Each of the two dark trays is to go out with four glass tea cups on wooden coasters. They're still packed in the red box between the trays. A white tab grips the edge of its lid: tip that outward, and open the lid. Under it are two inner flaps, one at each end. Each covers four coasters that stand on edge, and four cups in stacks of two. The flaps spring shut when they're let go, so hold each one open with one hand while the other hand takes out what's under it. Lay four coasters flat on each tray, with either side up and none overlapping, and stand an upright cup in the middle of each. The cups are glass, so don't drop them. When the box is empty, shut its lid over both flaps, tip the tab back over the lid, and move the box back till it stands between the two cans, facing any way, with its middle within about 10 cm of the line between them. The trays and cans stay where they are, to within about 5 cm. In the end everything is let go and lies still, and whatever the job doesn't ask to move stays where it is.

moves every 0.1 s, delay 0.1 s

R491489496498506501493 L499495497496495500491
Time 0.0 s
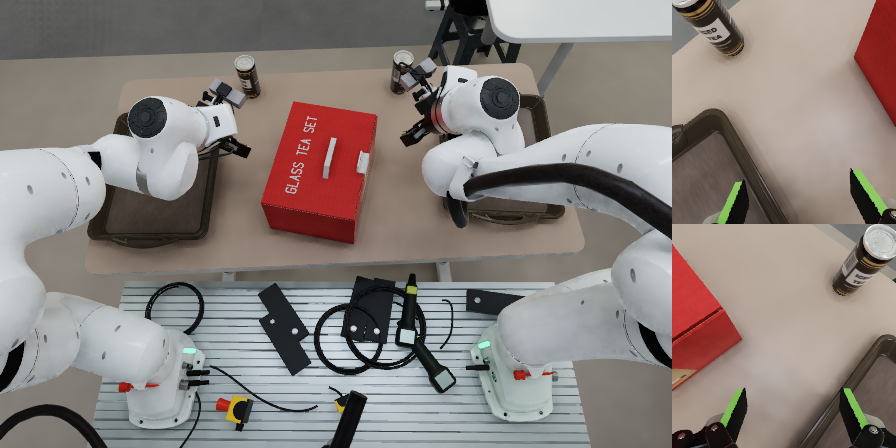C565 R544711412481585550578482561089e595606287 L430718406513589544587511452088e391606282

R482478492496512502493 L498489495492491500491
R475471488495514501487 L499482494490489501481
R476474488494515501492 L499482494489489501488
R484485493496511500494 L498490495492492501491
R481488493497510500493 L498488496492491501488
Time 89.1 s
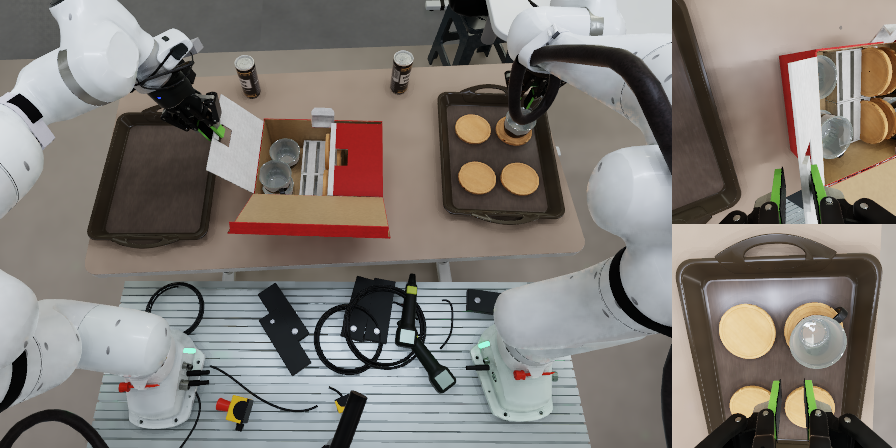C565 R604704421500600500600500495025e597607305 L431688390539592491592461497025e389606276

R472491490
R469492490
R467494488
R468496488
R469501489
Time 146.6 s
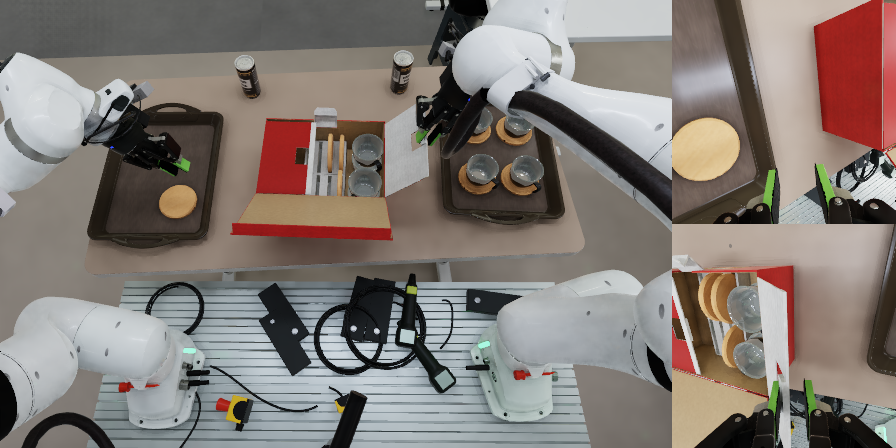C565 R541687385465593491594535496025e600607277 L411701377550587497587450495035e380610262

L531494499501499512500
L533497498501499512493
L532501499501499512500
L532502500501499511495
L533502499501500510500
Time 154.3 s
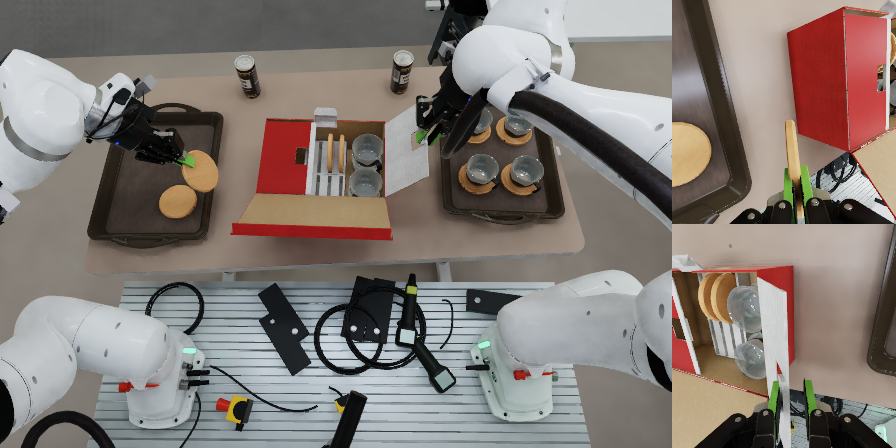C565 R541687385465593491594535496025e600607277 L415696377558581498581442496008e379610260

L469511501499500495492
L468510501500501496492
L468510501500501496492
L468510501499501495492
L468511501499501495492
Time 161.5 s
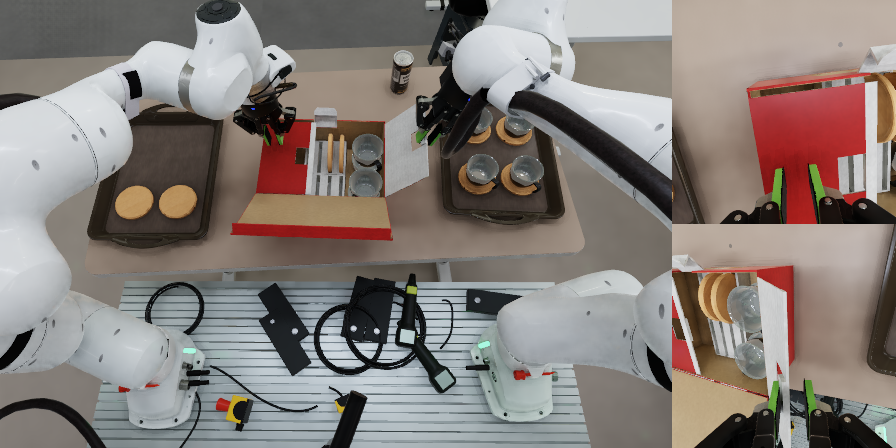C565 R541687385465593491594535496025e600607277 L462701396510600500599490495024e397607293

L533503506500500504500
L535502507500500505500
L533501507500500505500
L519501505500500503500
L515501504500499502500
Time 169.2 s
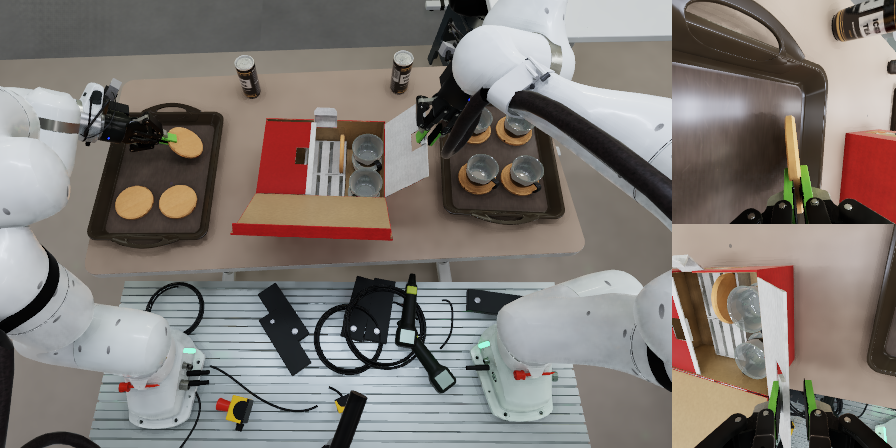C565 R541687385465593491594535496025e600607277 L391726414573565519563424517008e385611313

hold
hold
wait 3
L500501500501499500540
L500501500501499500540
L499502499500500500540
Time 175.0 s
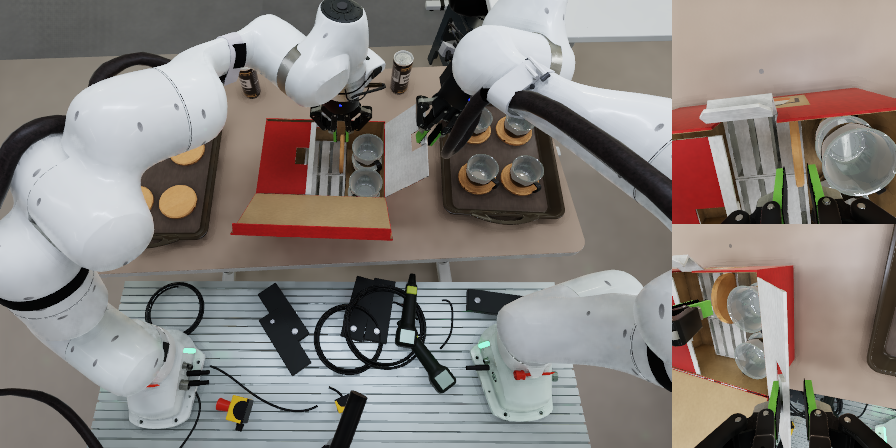C565 R541687385465593491594535496025e600607277 L498706400500600500600500496023e415616315

hold
L500510500
L500520500
L501527500
L500525501
L500513501500500500478
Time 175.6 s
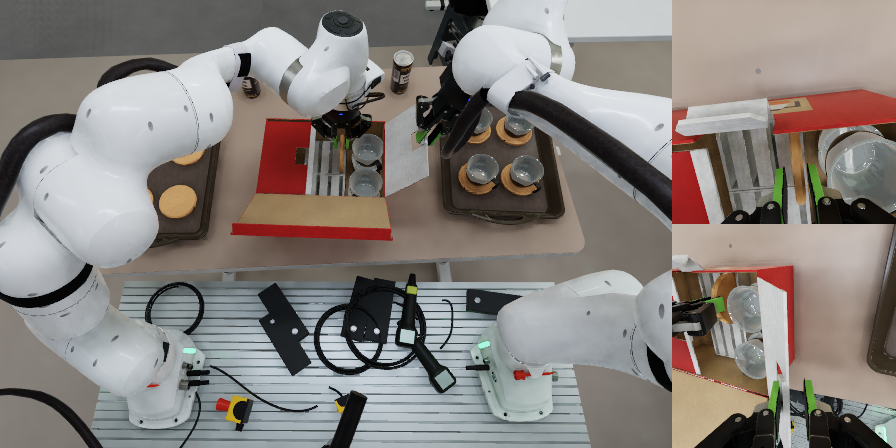C565 R541687385465593491594535496025e600607277 L498714400499600500600501496023e416617317

L500504501500500500478
L500499500500500500481
L499500500500500500490
L499482499500500500492
L500463500500500500492
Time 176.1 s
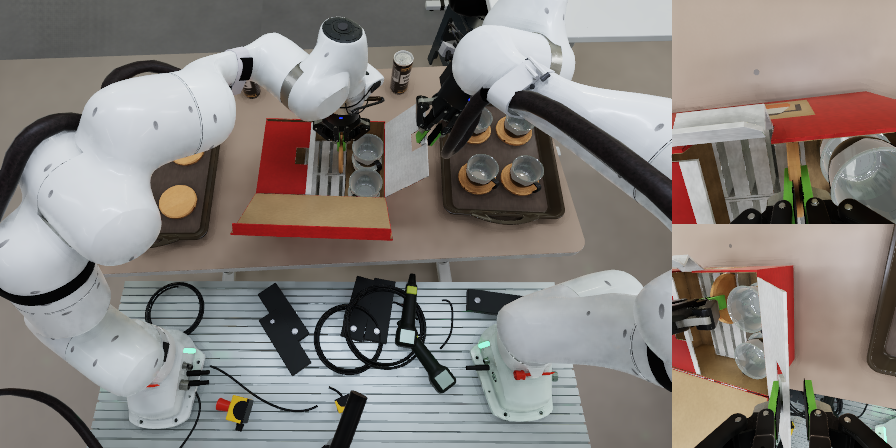C565 R541687385465593491594535496025e600607277 L498716401500600500600500496008e416617317

L499445499500500501492
L499443499
L499447500
L497446500499500499492
L485460501500499496492
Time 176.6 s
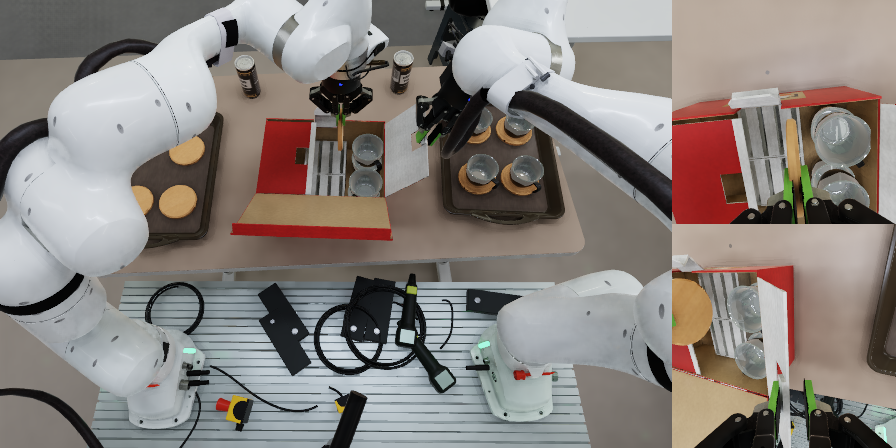C565 R541687385465593491594535496025e600607277 L497689401499600501600501496008e413615312

L474474503500498493492
L465494504500498491492
L467501503501498491492
L468505502501497492492
L468504502501497491492
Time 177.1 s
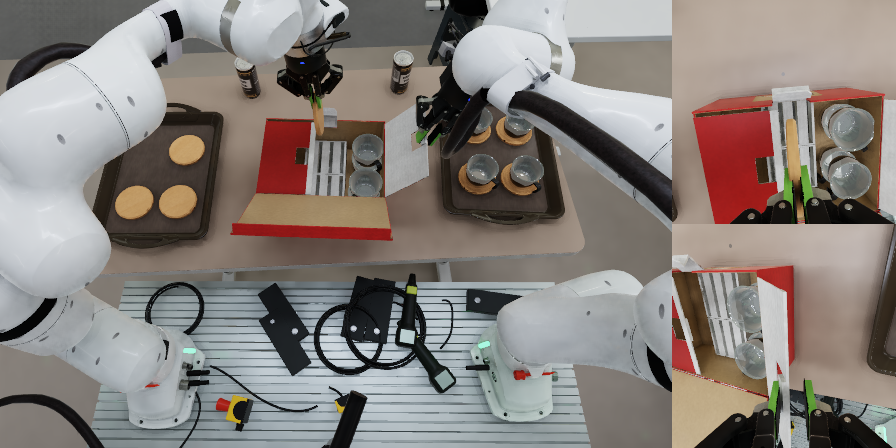C565 R541687385465593491594535496025e600607277 L483680402511599502599489500008e404610303

L467503504501498491492
L467504503501498491492
L468504502501498492492
L468504503501497491492
L468503504501497491492
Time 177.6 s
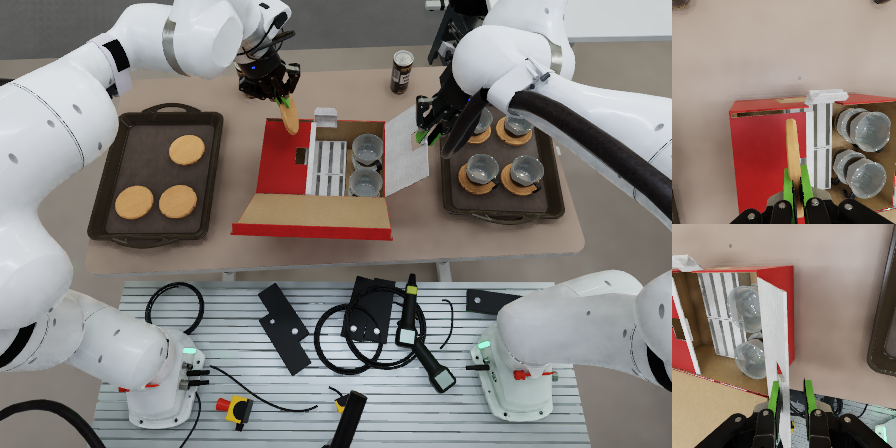C565 R541687385465593491594535496025e600607277 L466681404526597504596474505008e396607293

L468503504501498491492
L468503504501498492492
L468503503501497491492
L468504503501497491492
L468505503501498492492
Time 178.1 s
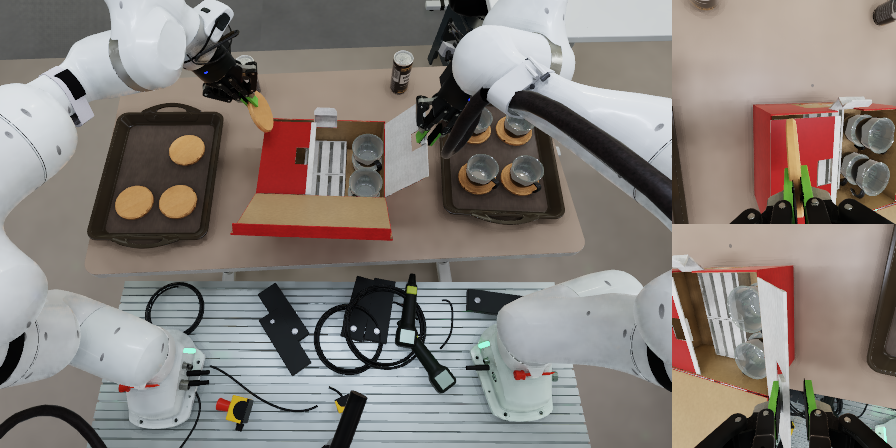C565 R541687385465593491594535496025e600607277 L449682406540591508591460509008e390606285

L468506504501498493492
L469506504501498493492
L469508503501498493492
L469509503501498494492
L470510504501499494492
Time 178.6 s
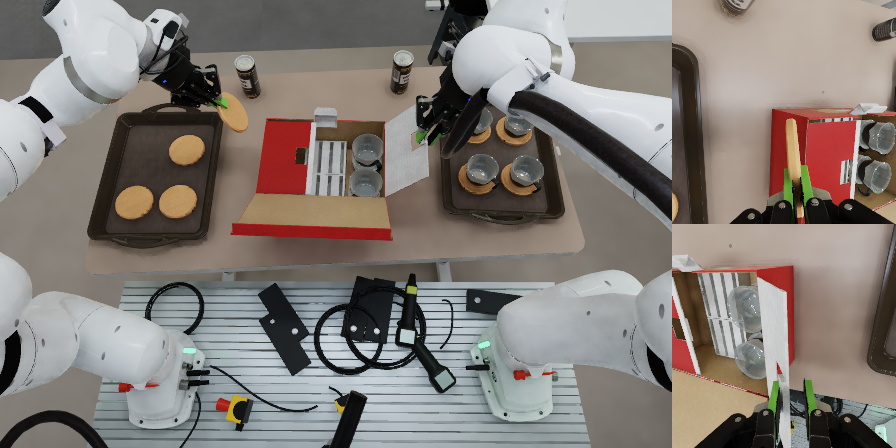C565 R541687385465593491594535496025e600607277 L432686408550586511585449512008e386606282

L470511504501499495492
L469512504500499495492
L470513504500499496492
L471513505500499495492
L471513504501499496492
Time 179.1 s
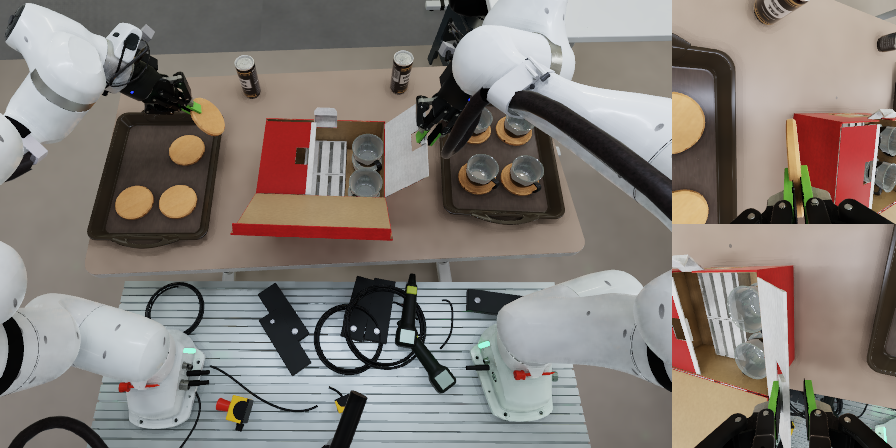C565 R541687385465593491594535496025e600607277 L416692409557581513580442514008e384606283

L470513504501499496492
L470513504500499496492
L470514505500499495492
L470513506501499495492
L470512505501499495492
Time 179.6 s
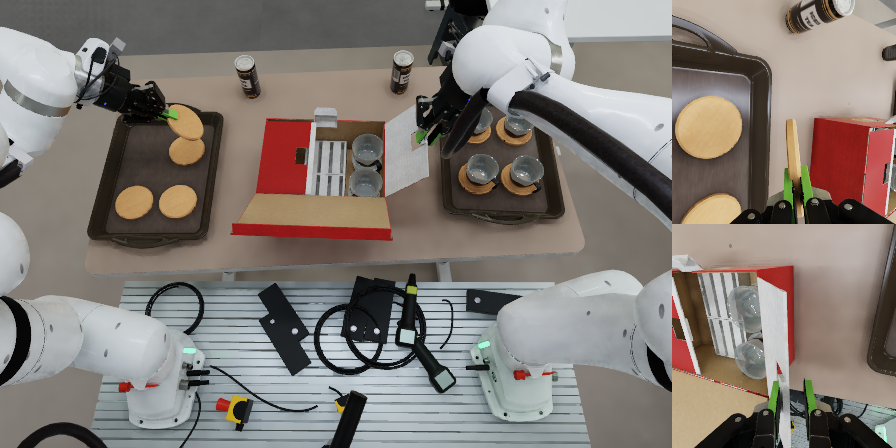C565 R541687385465593491594535496025e600607277 L400699411562577515575436515008e383606289

L470512504500499496492
L470513505500499496492
L471513506501499496492
L470513505501499495492
L469512505500499495492
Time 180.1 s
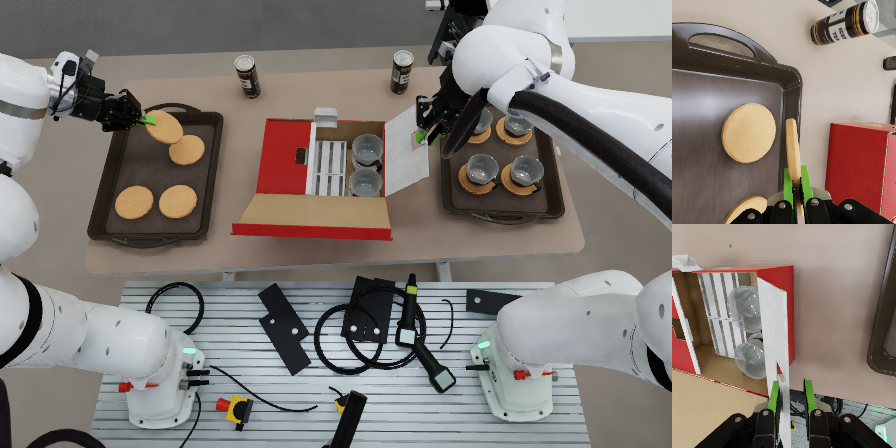C565 R541687385465593491594535496025e600607277 L384706412567572518570430516008e382608298

L469512506500499495492
L470513506501499496492
L472516505501499496492
L475517504501499496492
L485511504
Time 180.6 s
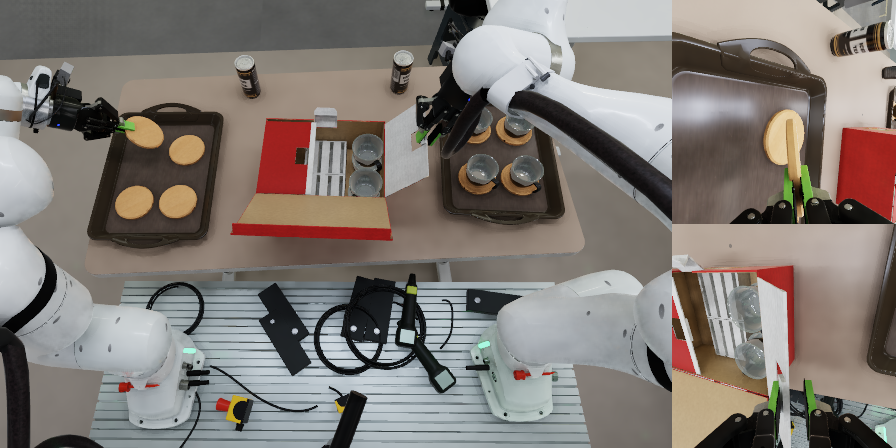C565 R541687385465593491594535496025e600607277 L369713414572567520564425517008e381611310

L492512503
L496513502
L494518501
L494515502500499499492
L497506502
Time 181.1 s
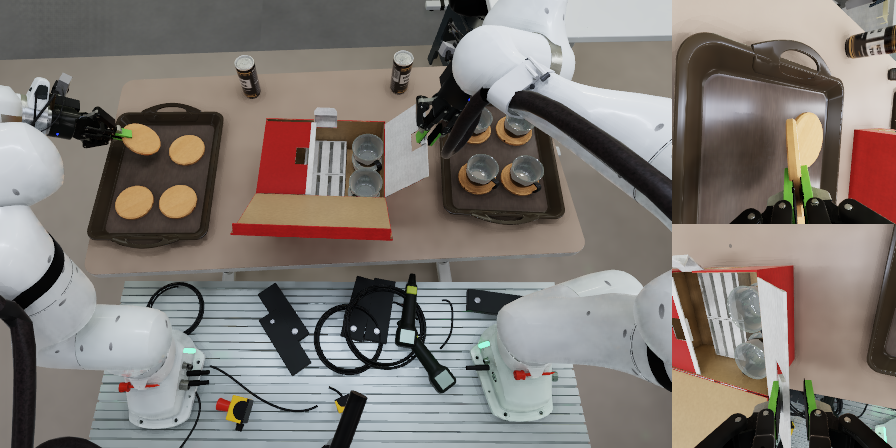C565 R541687385465593491594535496025e600607277 L364721414573565520563424518008e380614318

L499504501
L501506501
L500509501
L500509501
L500507501
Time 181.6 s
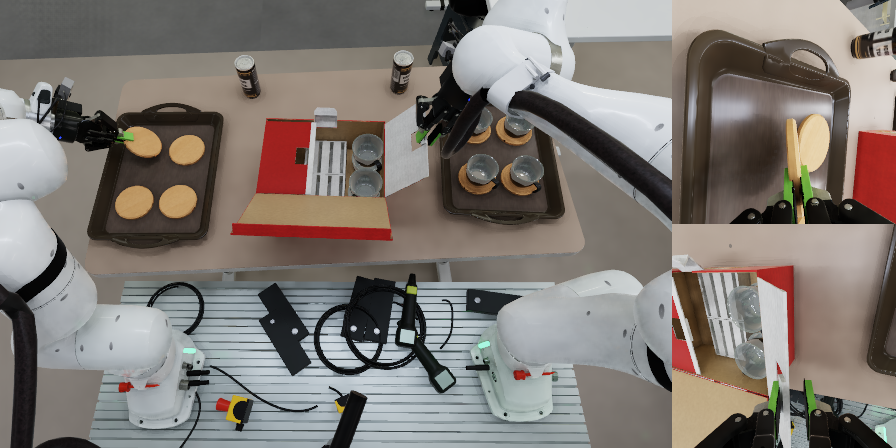C565 R541687385465593491594535496025e600607277 L364724415573565520563424518008e379615320

L500507501
L499506501
L499503501
hold
hold
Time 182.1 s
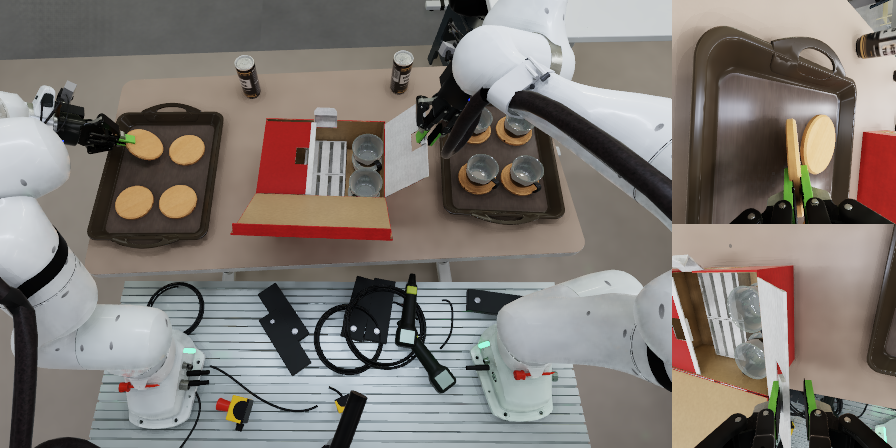C565 R541687385465593491594535496025e600607277 L364727415573565521563424518008e379616322

hold
hold
L500501501500500500540
L500501501500500500540
L499503500500500500540
L498504499500500500531
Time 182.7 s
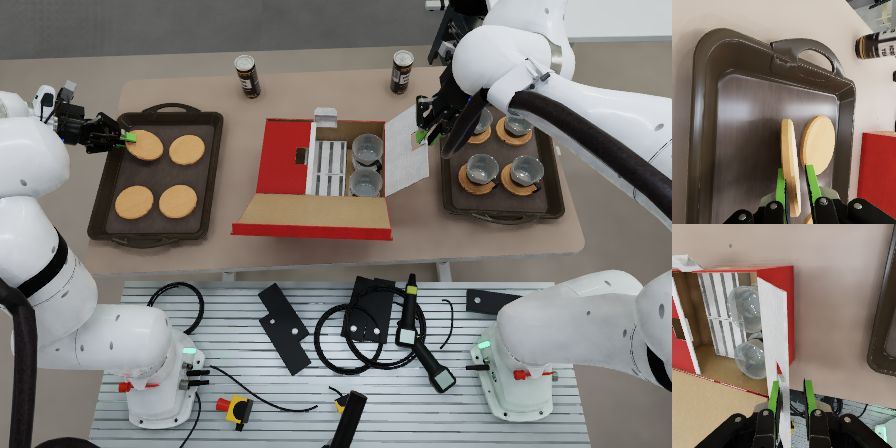C565 R541687385465593491594535496025e600607277 L364727415573565521562424518023e379616322

L490504497500500500522
L483503496500500500514
L483492496500501500505
L489483496
L508467497499502503500
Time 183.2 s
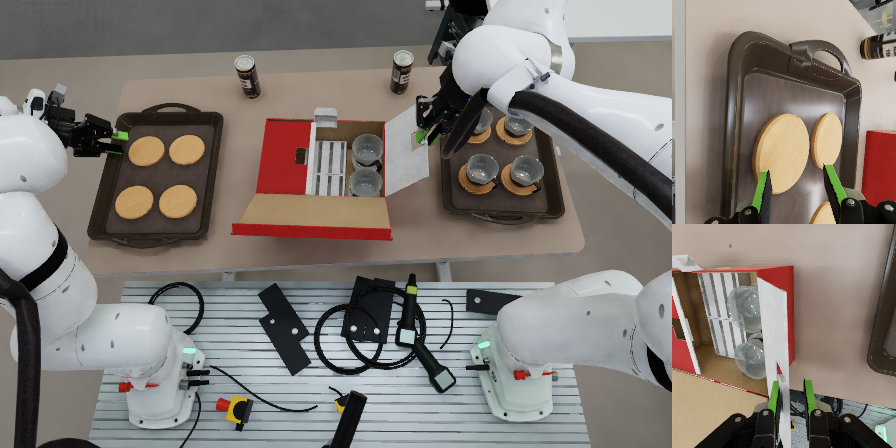C565 R541687385465593491594535496025e600607277 L358726414573565521562424517050e378616321

L521459495499502505500
L538459493499503510495
L544468491498503512495
L545476492498503512494
L539478494499503511500
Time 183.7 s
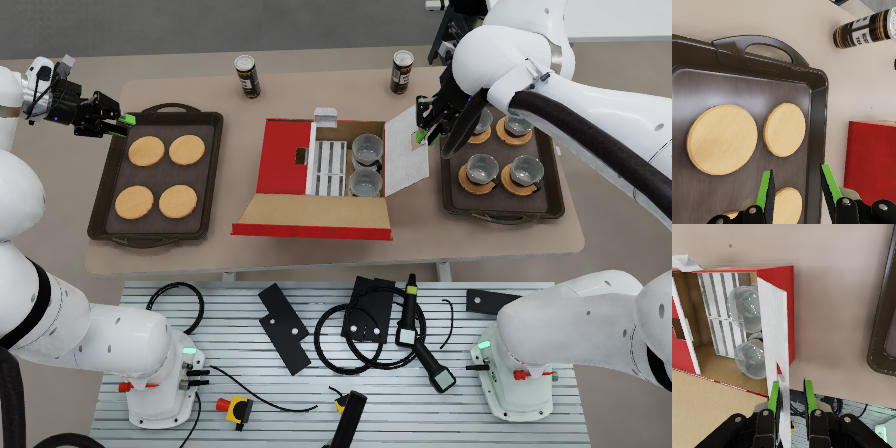C565 R541687385465593491594535496025e600607277 L373707412565574516573433515044e381609303

L532483494499503510500
L531487493499503509500
L531492494498502508495
L531495494499502508495
L533498495499503508495
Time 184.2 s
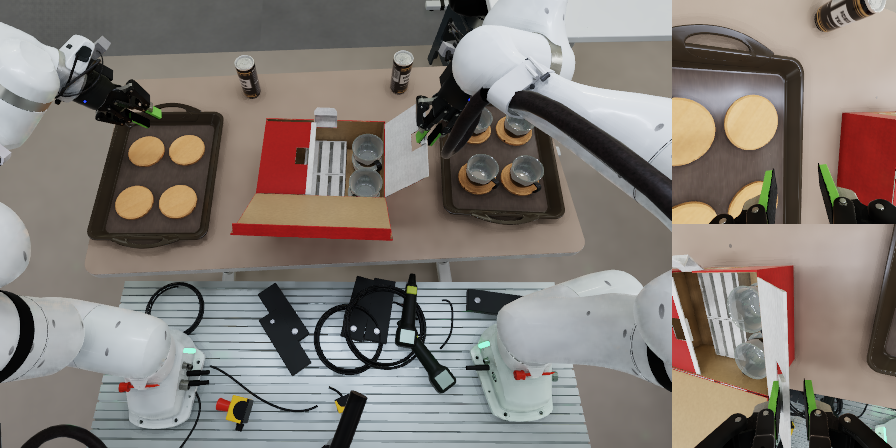C565 R541687385465593491594535496025e600607277 L391699410553584512583446512039e383606289

L533500495499502508500
L532502495499502508500
L532502495499502508500
L533502494499502508500
L532501495499502508500
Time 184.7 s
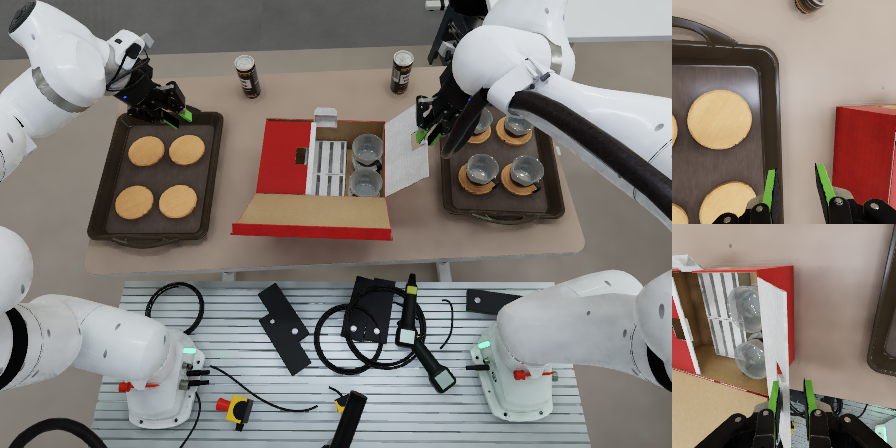C565 R541687385465593491594535496025e600607277 L408699408541591508590458509036e385606286

L532502495500502508494
L532502495500502508494
L533502495499502508493
L533501496499502508500
L531501498499502508500
